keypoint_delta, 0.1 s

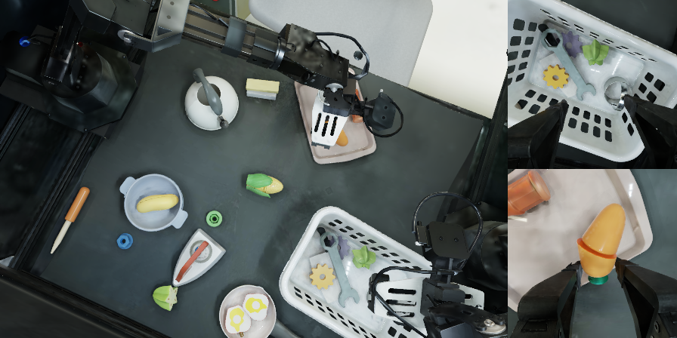R 160 700 224, 15 99 -8, -29 -3 -96, 30. L 233 580 -86, -4 99 17, 100 5 -8, 58. Camera 756, 1 98 18, 100 -1 0

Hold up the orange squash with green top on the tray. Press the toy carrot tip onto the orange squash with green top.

R504524504487500469505501526 L490560462512486547503489546
